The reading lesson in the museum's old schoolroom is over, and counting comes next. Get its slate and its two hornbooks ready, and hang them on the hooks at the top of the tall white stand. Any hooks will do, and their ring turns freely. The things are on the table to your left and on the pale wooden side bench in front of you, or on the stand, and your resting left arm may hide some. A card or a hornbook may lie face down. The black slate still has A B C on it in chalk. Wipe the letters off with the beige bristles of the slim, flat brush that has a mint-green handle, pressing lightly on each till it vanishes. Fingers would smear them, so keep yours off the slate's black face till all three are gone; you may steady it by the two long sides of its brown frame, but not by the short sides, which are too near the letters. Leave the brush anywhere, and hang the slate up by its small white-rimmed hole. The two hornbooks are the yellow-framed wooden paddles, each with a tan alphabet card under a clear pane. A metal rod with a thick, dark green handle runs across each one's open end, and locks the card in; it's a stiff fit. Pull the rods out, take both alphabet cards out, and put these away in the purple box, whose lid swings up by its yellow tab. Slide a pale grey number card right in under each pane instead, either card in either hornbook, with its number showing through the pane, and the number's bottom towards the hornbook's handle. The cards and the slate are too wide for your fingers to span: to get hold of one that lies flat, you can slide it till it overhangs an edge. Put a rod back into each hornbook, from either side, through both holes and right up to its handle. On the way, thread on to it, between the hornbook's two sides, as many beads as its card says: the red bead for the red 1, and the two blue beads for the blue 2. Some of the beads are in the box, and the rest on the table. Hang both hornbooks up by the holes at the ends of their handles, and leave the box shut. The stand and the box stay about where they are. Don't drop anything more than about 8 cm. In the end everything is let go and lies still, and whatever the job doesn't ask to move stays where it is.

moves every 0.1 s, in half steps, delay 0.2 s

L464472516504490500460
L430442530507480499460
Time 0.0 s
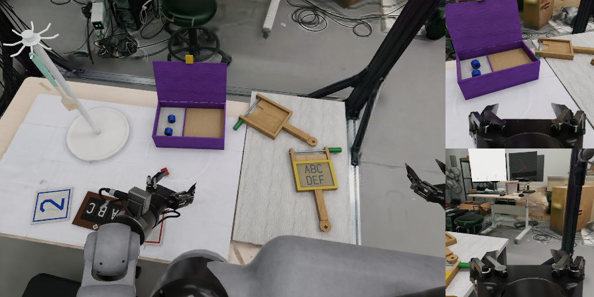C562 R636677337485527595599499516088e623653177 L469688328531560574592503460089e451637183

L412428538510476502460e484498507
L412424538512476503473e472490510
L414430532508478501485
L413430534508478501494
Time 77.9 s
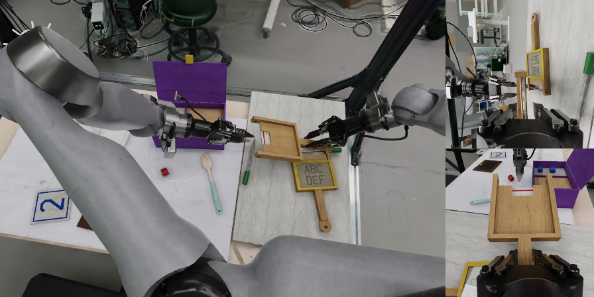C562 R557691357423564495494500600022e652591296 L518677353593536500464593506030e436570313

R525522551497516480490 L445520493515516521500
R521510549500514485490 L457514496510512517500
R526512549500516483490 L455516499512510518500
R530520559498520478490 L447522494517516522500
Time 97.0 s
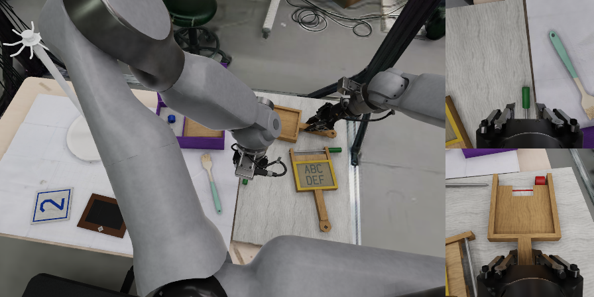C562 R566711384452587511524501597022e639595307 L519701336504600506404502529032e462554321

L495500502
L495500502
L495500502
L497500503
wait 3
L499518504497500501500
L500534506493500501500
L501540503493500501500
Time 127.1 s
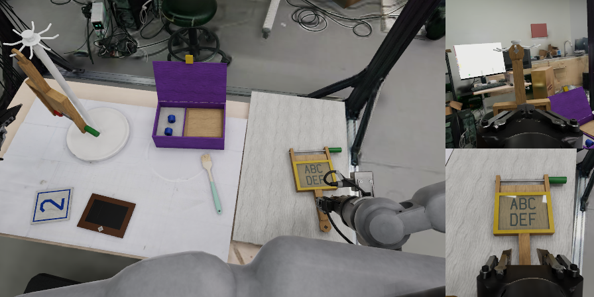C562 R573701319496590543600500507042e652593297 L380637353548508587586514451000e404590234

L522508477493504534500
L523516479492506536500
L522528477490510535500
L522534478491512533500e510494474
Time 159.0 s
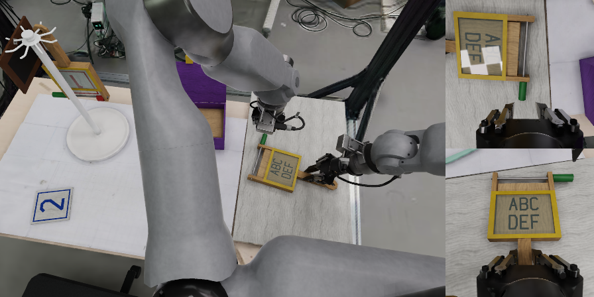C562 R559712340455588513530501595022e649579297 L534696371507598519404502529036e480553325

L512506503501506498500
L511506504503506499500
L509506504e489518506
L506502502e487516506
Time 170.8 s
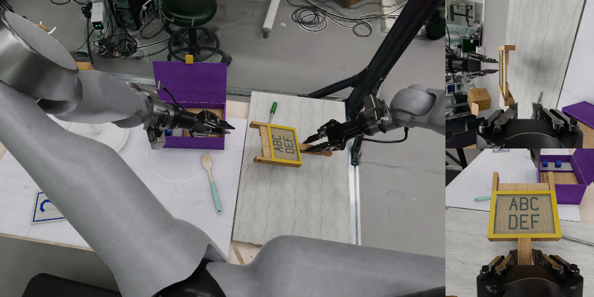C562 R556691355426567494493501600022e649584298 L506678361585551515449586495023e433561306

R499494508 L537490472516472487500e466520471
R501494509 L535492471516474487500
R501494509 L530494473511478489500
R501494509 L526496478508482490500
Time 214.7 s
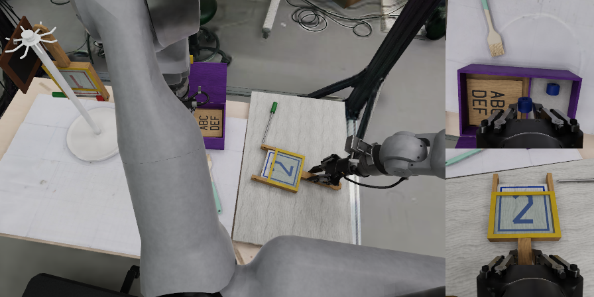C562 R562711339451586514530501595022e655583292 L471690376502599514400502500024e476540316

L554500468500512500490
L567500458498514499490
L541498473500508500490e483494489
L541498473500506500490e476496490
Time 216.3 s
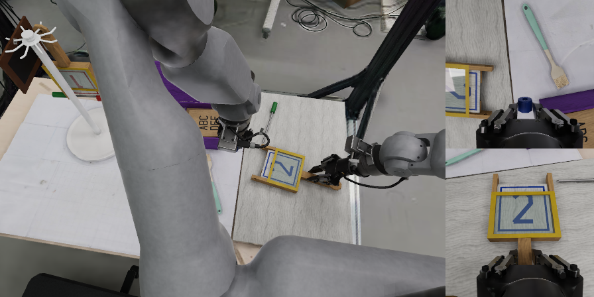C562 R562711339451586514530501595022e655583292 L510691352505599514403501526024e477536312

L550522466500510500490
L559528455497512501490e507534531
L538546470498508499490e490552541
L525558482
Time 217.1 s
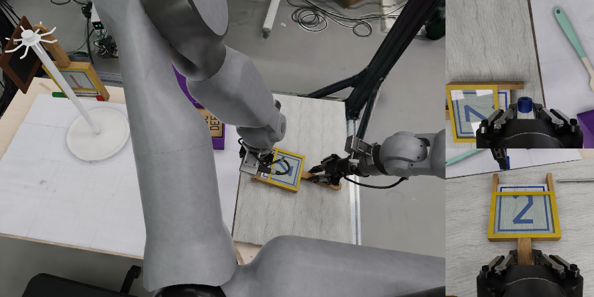C562 R562711339451586514530501595022e655583292 L524703343507599513406502535024e479548322

L504522501
L502522501
L500518500e480528512
L500514500e475528509
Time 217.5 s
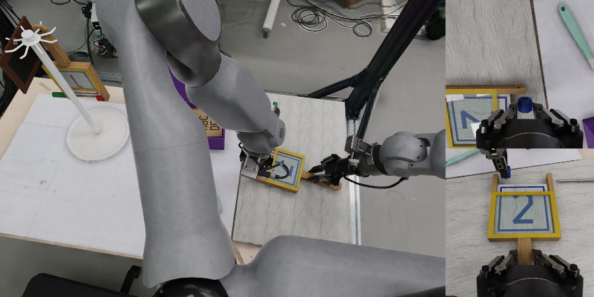C562 R562711339451586514530501595022e655583292 L525708342507599513406502534024e477554325

L503512499
L503512499
L501512503
L500510500
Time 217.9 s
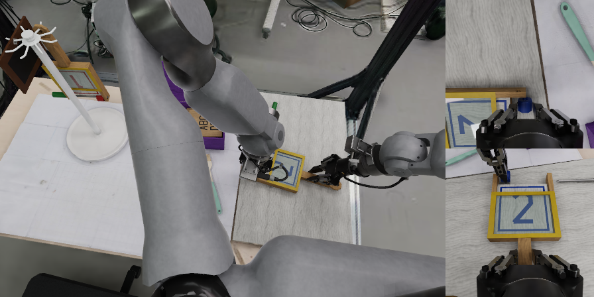C562 R562711339451586514530501595022e655583292 L525711342507599513406502535024e474558327

L500506500e488512504
L500502500e487510501
hold
hold
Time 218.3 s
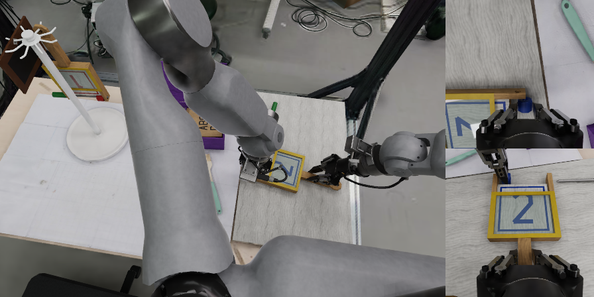C562 R562711339451586514530501595022e655583292 L525713342507599513406502535024e474560328

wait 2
L500500500500502500514
L500500500500502500508
L500500500500500500506
hold
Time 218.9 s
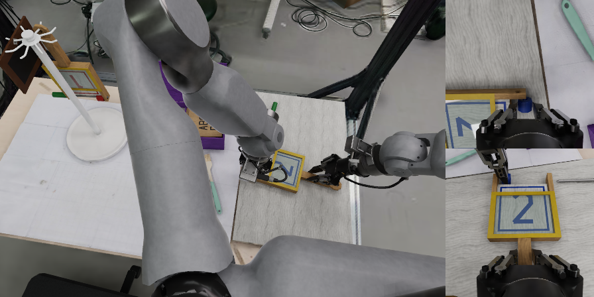C562 R562711339451586514530501595022e655583292 L525713342507599513406502535028e473560327

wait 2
L500456500
L500412500
L503390508
L500392506
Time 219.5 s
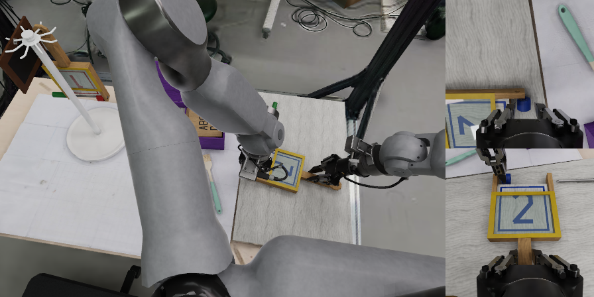C562 R562711339451586514530501595022e655583292 L524707342506599512406502535032e471557325

L474426517502496501505
L450458527502494501505
L445478525500494500500
L445488530501492498500e471486475
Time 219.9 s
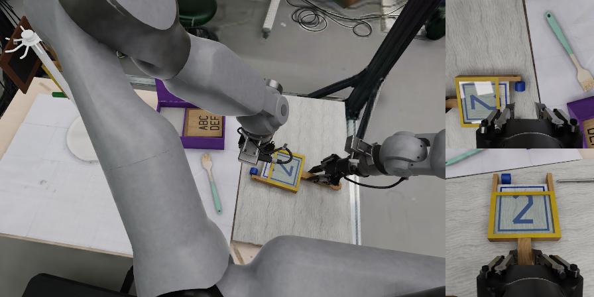C562 R562711339451586514530501595022e655583292 L521690344507599512406502534034e464544315

L437496533500490500500e474490479
L428498536501490503500
L432498535502492501500
L433498533500492500500
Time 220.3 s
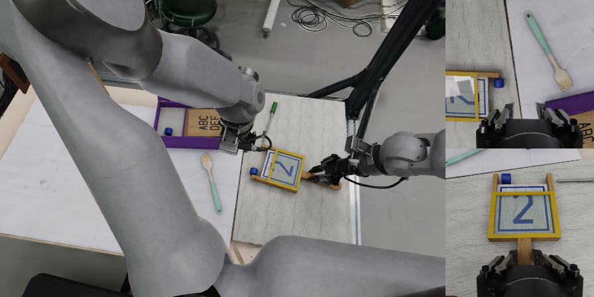C562 R562711339451586514530501595022e655583292 L509688350506599512404502529036e457542310

L433498533500490500500
L432498535502490501500
L432500535502492501500
L432498535500492500500e487498488
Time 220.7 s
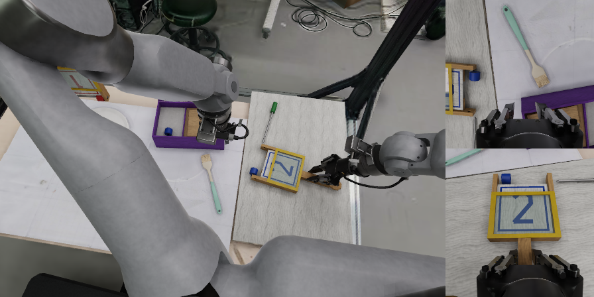C562 R562711339451586514530501595022e655583292 L496688356505599513403502524036e450543307

L432498535500490500500e493496491
L429498536502490501500
L431498533502492501500
L431498533500492500500
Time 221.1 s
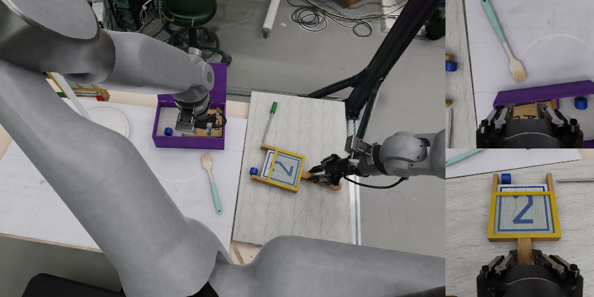C562 R562711339451586514530501595022e655583292 L483688363505599513402502518036e446544305

L432498535500490500500e502498501
L435500534502492501500e513494505
L455500521
L462500513499496502500
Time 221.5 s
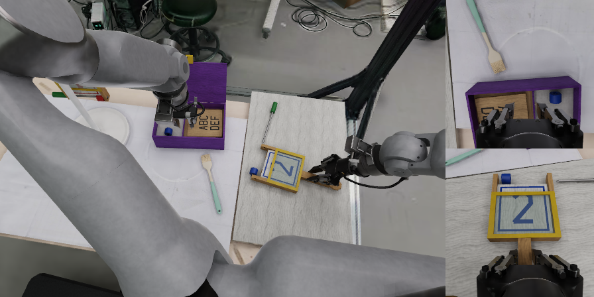C562 R562711339451586514530501595022e655583292 L470688370505599514401503513036e443545304

L467500513499494502500
L464502514e514496508
L472502510e520494510
L475502509499498502500
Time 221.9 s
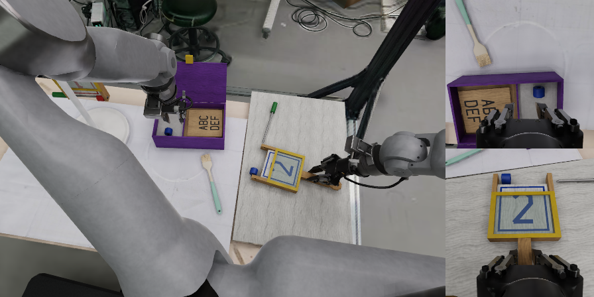C562 R562711339451586514530501595022e655583292 L463687373504599514401502510036e444545304

L480502507
L485502505500498500500
L485500505e519492507
L484502502e526490510
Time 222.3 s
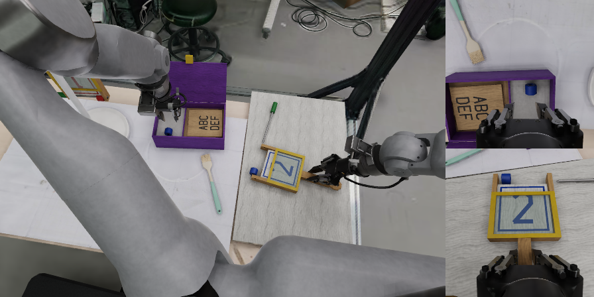C562 R562711339451586514530501595022e655583292 L459687375503599514400502509036e446545305

L481500503499498502500
L486502503
L493500501
Le509496504
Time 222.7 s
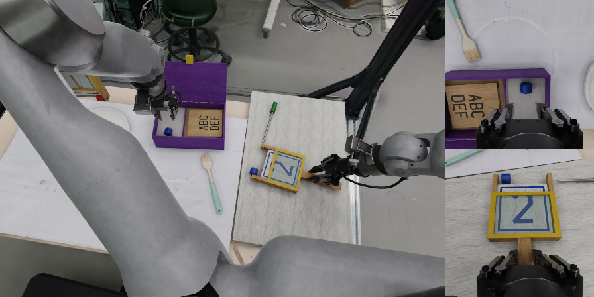C562 R562711339451586514530501595022e655583292 L457687376503599514400502508036e449544307

Le509496504
hold
hold
hold
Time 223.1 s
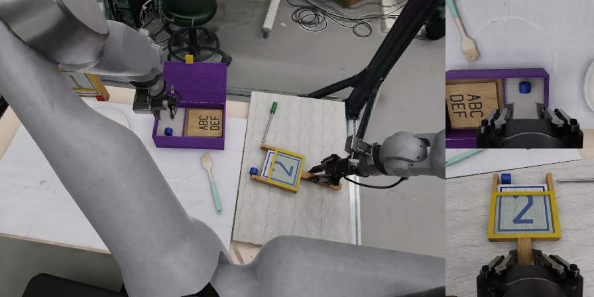C562 R562711339451586514530501595022e655583292 L456687376503599514400502508036e450544307

hold
L497524490
L497542481
L497546471
L499530480e510508513
L499524491e515508517
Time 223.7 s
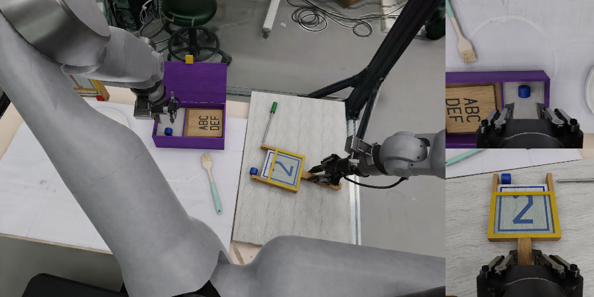C562 R562711339451586514530501595022e655583292 L456692375503599515400502507036e450545309

L499524497
L498524499
L500514500
L504510501
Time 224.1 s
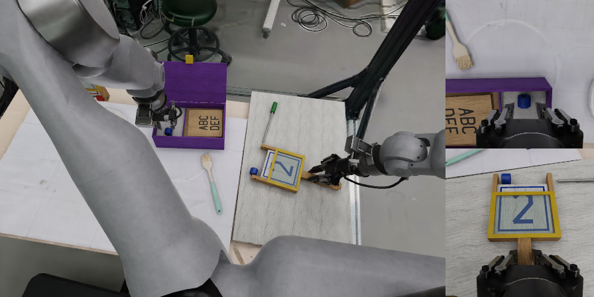C562 R562711339451586514530501595022e655583292 L455698373503599514400502508036e451548311

L503512503
L503514503
L503512503
L503512503
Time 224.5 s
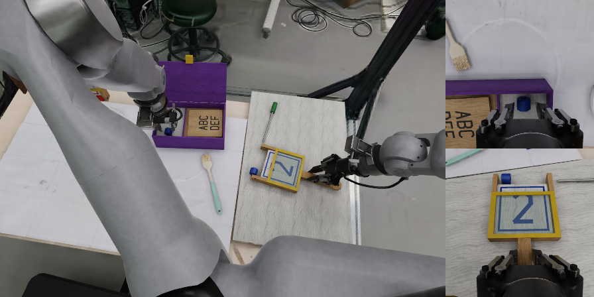C562 R562711339451586514530501595022e655583292 L455700373503599514400502508036e451550313

L503508503
L504504501500498500465
L504500501501498498465
L504500501500500500477
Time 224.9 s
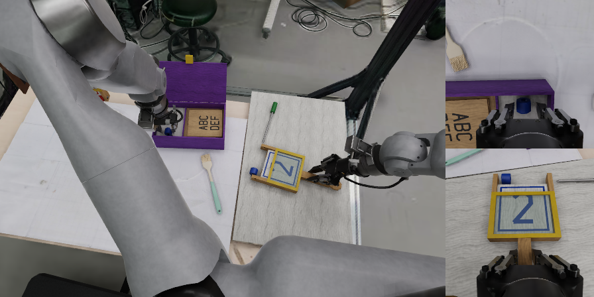C562 R562711339451586514530501595022e655583292 L455702373503599514400502507030e451551314

L504500501500500500478e507498503
L502500501500500500477
hold
hold
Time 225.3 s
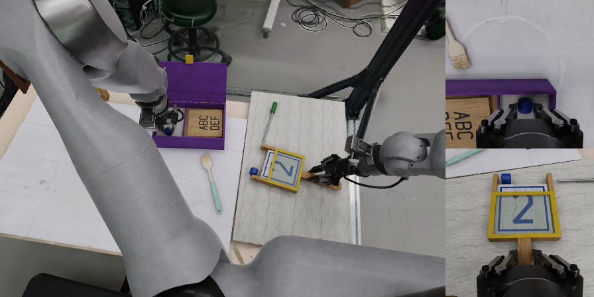C562 R562711339451586514530501595022e655583292 L456702374503599514400502507024e452551314

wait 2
L502462494
L504424489
L531432487503504499490
L556460479503508499490
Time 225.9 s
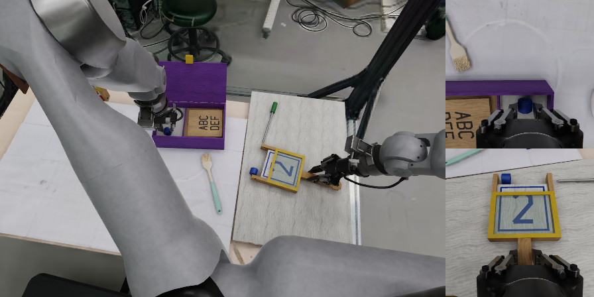C562 R562711339451586514530501595022e655583292 L456698372503599513400502506024e452548313

L546486477498506499490e530476495
L552492482500506500490e535482503
L558498478500508500490
L574500471498510499490
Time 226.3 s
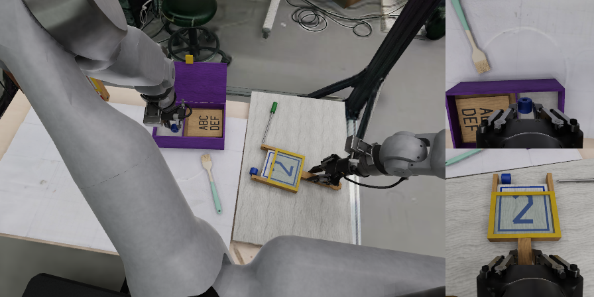C562 R562711339451586514530501595022e655583292 L464690370503599514401502510024e456541308

L574498476500508500490
L577498475500510500490
L573500473498510499490
L575500474499510497490
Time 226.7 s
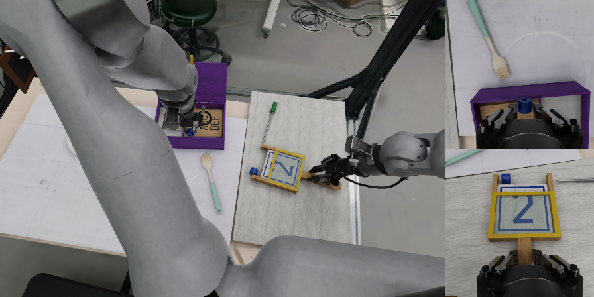C562 R562711339451586514530501595022e655583292 L477691365504599514401501515024e462538309

L573500473501508498490e541490506
L572502471500508500490e541492506
L572502471499510502490
L574502471498510499490
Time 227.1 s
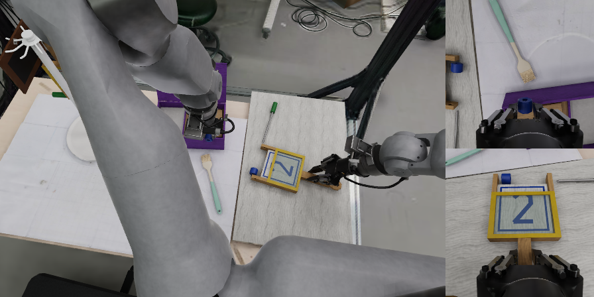C562 R562711339451586514530501595022e655583292 L491690360505599514402502520024e469536310

L574502471498510499490
L571502473500510500490e507506509
L574502471500510500490e500512511
L577502470499508497490
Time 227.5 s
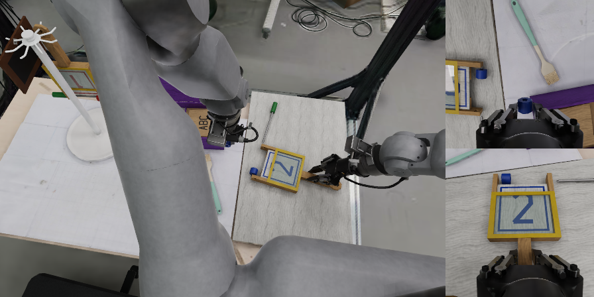C562 R562711339451586514530501595022e655583292 L505691356505599514404501526024e476536312

L571514473498510499490
L567528473498510499490
L562532473498508499490e501542535
L539544483e483556543
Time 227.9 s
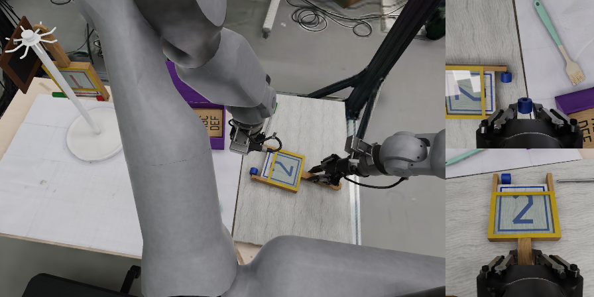C562 R562711339451586514530501595022e655583292 L519693351506599513405502532024e479539315

L525554493
L509552495
L508542497e485548526
L507528499e475542520
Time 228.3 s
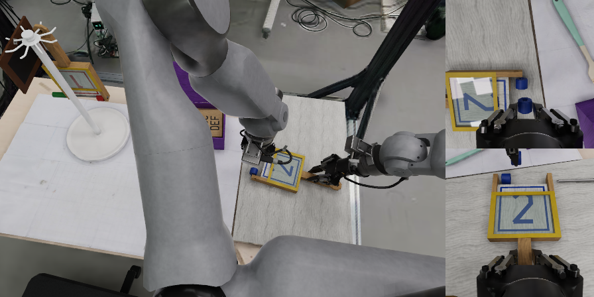C562 R562711339451586514530501595022e655583292 L525702348507599513406502534024e480548322

L507522499
L506518500
L503518499
L503514499e479526509
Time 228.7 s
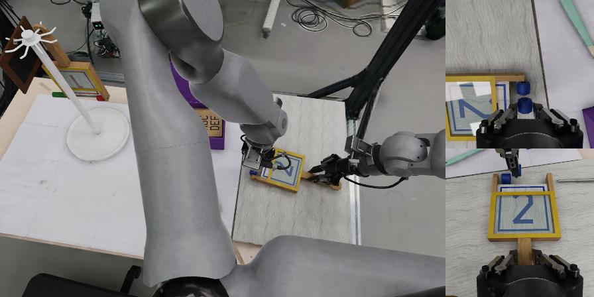C562 R562711339451586514530501595022e655583292 L526708348507599512406502534024e477555326

L502512501e475528509
L504512500
L504512500
L504512501
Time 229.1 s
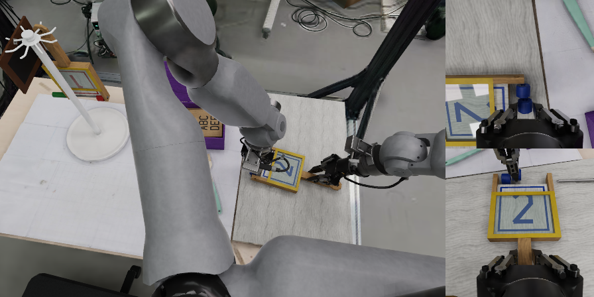C562 R562711339451586514530501595022e655583292 L526711348507599512406502534024e475559327

L504506501
Le486512503
Le485510500
L503500499
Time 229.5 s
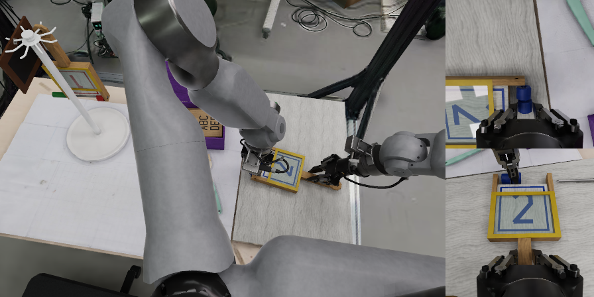C562 R562711339451586514530501595022e655583292 L526713348506599512406502534024e475561328

hold
hold
L503498499500502500514
L503498499500502500508
L503500499500500500506
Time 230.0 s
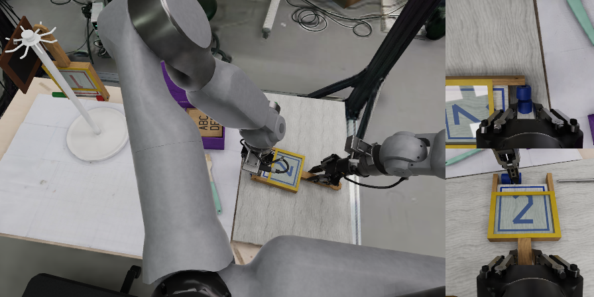C562 R562711339451586514530501595022e655583292 L526713348507599512406502534024e473562328

hold
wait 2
L501452503
L500404506
L490396546508502497469
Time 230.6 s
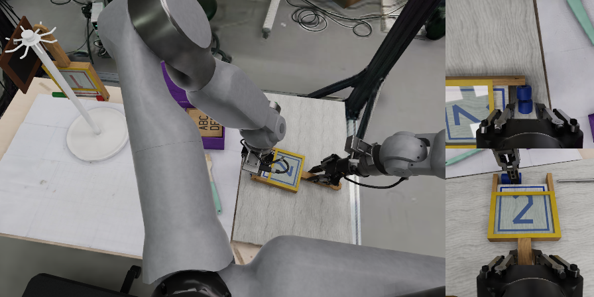C562 R562711339451586514530501595022e655583292 L526712347506599512406502535032e473561327

L475414572512502496469
L464440574510498497482
L470454570510498497500
L470462563510498497500
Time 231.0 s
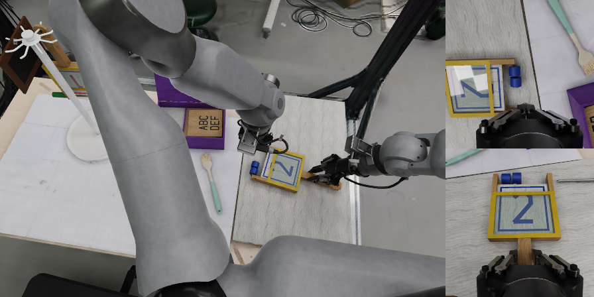C562 R562711339451586514530501595022e655583292 L523694356508598516407502536000e466550320

L479474541505498498500
L478474543505498498500e494484487
L475468552507500499500e493482484
L467462566509500499500
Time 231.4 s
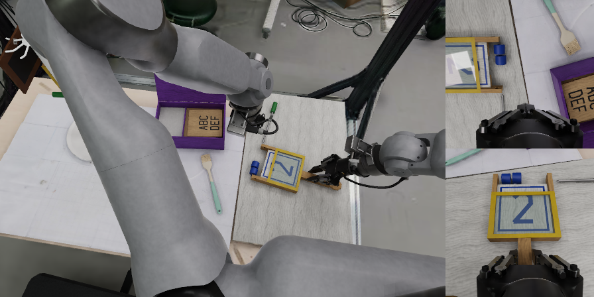C562 R562711339451586514530501595022e655583292 L519688366510597520406503535000e461547316

L478474543507498499500
L477474542507498499500
L474468550507500499500
L468462565507498499500
